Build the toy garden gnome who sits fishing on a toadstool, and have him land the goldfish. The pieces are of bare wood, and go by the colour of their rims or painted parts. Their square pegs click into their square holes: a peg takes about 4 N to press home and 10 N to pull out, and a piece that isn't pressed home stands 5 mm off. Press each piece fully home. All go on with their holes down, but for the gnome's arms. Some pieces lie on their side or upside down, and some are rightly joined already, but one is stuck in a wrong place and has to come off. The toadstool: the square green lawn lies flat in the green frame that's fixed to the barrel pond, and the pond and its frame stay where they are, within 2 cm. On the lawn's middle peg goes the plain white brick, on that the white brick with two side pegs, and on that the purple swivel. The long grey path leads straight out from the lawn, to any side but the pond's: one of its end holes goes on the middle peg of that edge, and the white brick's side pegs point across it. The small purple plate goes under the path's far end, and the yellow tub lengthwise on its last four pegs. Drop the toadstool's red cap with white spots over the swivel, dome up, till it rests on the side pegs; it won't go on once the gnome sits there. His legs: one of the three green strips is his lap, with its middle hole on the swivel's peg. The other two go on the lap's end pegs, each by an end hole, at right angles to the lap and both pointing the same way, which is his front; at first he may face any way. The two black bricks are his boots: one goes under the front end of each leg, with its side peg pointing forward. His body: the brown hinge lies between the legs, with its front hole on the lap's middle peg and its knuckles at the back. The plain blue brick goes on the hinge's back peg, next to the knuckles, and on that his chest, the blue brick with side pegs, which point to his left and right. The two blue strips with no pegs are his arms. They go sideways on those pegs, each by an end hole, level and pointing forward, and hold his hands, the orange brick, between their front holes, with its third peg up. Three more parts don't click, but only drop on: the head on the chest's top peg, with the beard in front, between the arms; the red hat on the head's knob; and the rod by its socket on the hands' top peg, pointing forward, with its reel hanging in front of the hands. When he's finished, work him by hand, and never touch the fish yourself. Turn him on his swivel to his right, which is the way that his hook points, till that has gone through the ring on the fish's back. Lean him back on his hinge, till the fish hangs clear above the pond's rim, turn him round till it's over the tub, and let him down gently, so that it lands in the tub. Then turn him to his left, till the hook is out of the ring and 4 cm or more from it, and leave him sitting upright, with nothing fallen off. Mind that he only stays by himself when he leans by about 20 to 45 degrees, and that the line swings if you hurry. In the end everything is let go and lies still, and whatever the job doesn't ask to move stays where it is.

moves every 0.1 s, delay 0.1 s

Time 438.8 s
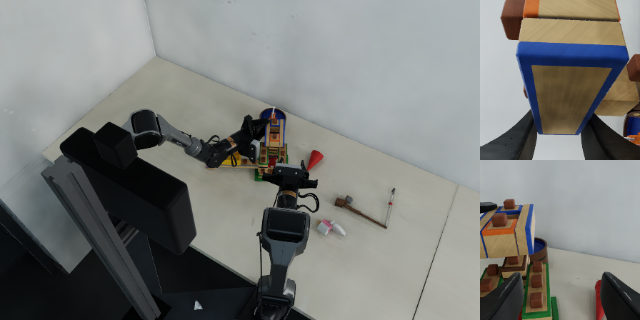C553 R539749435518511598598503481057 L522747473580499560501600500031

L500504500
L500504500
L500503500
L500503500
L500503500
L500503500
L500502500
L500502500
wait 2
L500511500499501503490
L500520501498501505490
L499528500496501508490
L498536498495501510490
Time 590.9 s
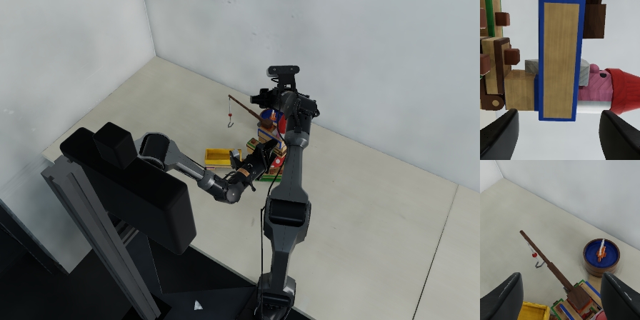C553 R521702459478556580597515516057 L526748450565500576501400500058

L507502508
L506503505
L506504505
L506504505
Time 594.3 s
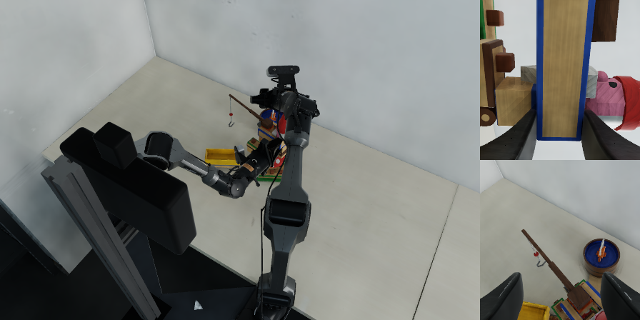C553 R521702459478556580597515516057 L530749454567500574500400500031

L495500499501514500500
L493500499501518500500
L492500499501521500500
L491500500501524501500
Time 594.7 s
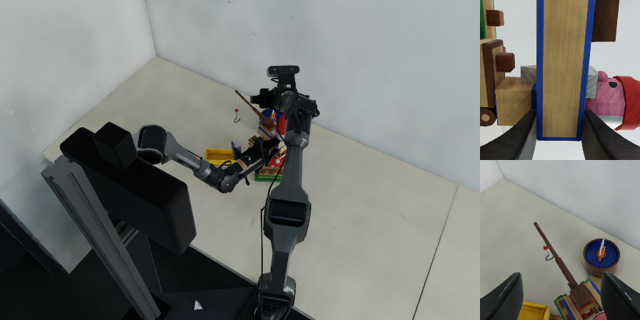C553 R521702459478556580597515516057 L528749454579499562500400500031

L490500500502525501500
L490500501502524501500
L491500501502523500500
L493500501501516500500
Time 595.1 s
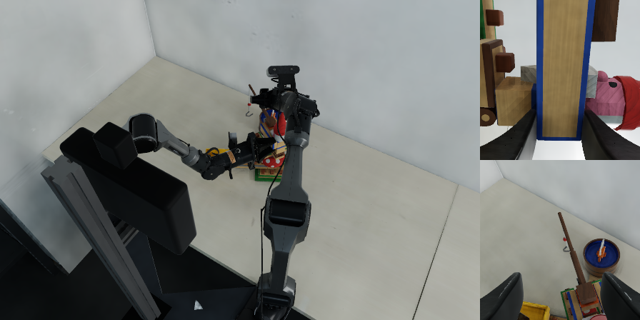C553 R521702459478556580597515516057 L526749454592500538500400500031

L494500502501515500500
L494500502501514500500
L494500502501513500500
L494500502501511500500
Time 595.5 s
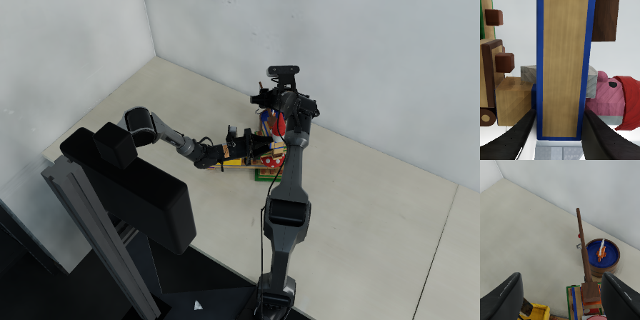C553 R521702459478556580597515516057 L524749454598500521500400500031

L496500501501508500500
L497500501501506500500
L498500501501503500500
hold
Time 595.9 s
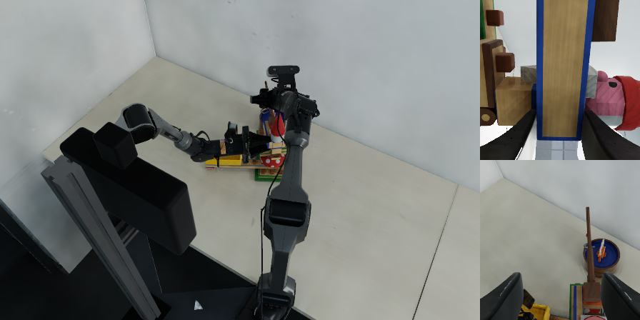C553 R521702459478556580597515516057 L523749454599500512500400499031

hold
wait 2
L500500502500501499500
L499500502500503499500
L498500502500505500500
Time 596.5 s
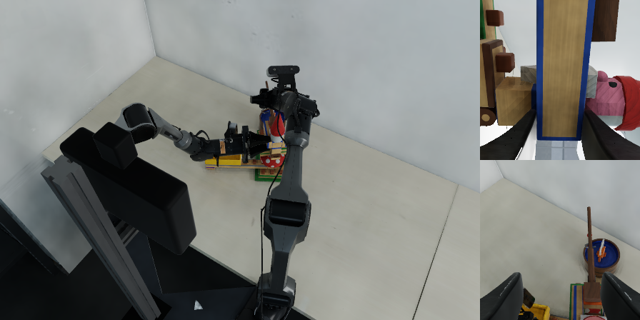C553 R521702459478556580597515516057 L523749454599500511500400499031

L498500503500507500500
L498500502501508500500
L498500502501508500500
L498500502500508500500
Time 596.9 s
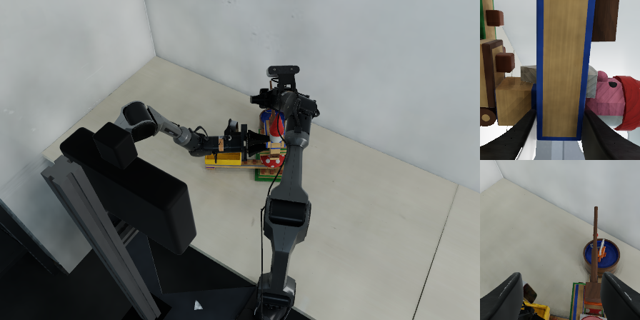C553 R521702459478556580597515516057 L522749455600499503499400499031

L499500502500505500500
L499499502500504500500
hold
hold
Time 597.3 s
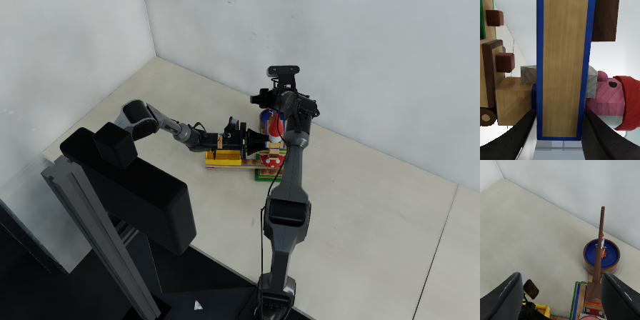C553 R521702459478556580597515516057 L521749455600500496499400499031

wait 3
L501499500
L500499500501499500500
L500499498503499500500
L501499497504500500500
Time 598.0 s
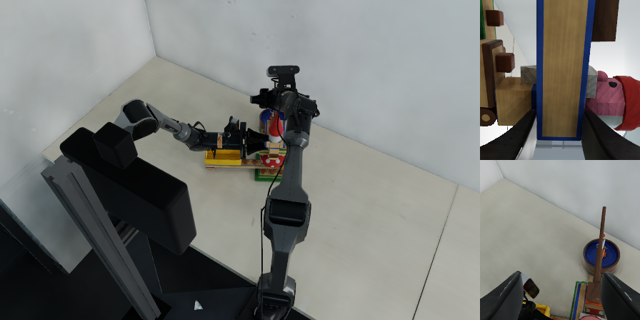C553 R521702459478556580597515516057 L521749455600500495500400499031

L500499496506500500500
L500500496507499499500
L500500495509499499500
L500500495510499499500
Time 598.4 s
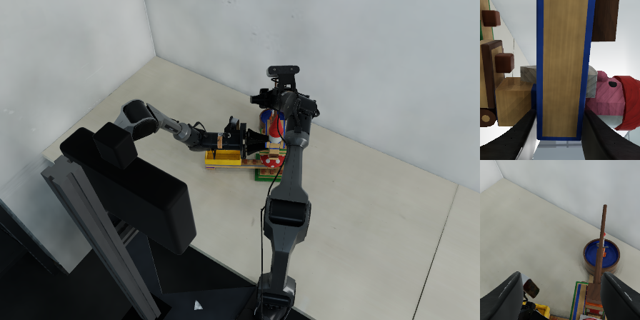C553 R521702459478556580597515516057 L521749454600499495499400494031

L500500495511498500500
L499500495512498500500
L499500495512498500500
L499500494512498500500
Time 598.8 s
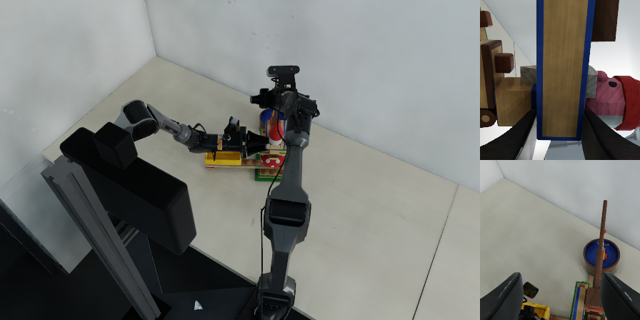C553 R521702459478556580597515516057 L521749453600499495498401484031

L499501494512498500500
L499501495512498500500
L499501495512499500500
L499501495512499499500
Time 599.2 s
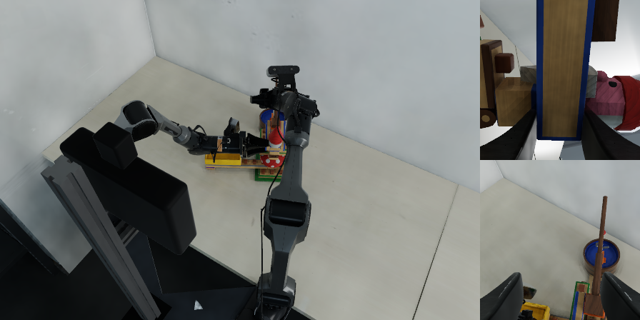C553 R521702459478556580597515516057 L521749451600499495498404472031

L499501495512498499500
L499501494512498499500
L500501495511498500500
L500501496511498500500
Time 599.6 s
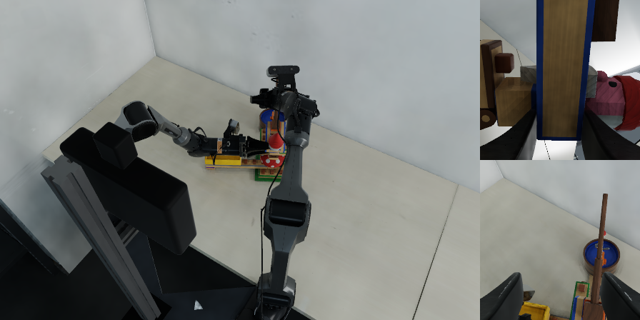C553 R521702459478556580597515516057 L521750450600499495497408460031

L499502496509498500500
L499502497509498500500
L499501497507498500500
L499501498506499500500
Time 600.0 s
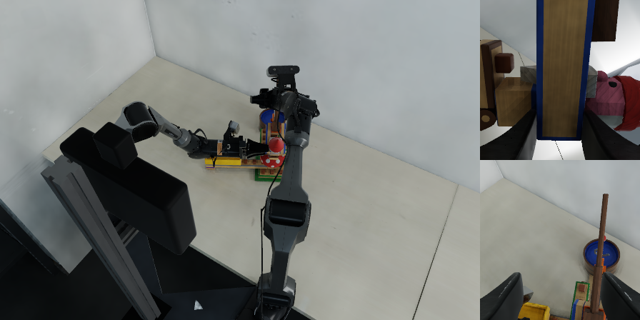C553 R521702459478556580597515516057 L521750448600500495497413450031

L499501498504499500500
hold
hold
hold
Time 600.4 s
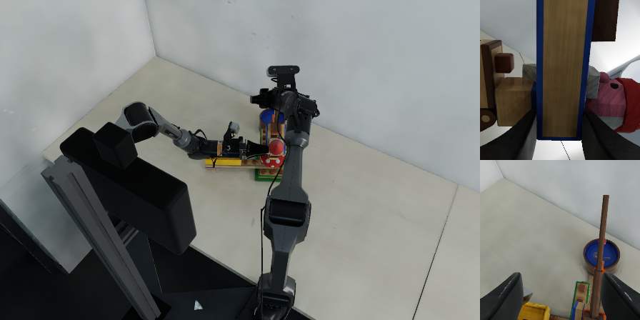C553 R521702459478556580597515516057 L521750448600500495497415447031

hold
hold
hold
hold
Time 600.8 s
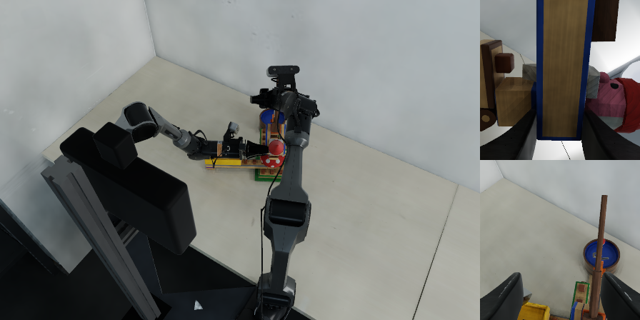C553 R521702459478556580597515516057 L521750448600500495497416446031

hold
hold
L500500500500499500500
L501500500500498500500
L502500500500496500500
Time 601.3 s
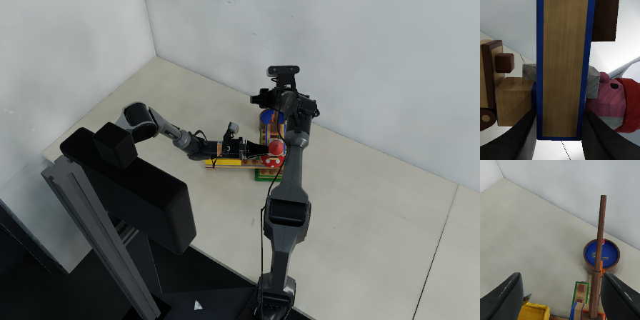C553 R521702459478556580597515516057 L521750448600500496498416446031

L503500499500495500500
L504499499500493500500
L505499499500491500500
L507499499499489500500
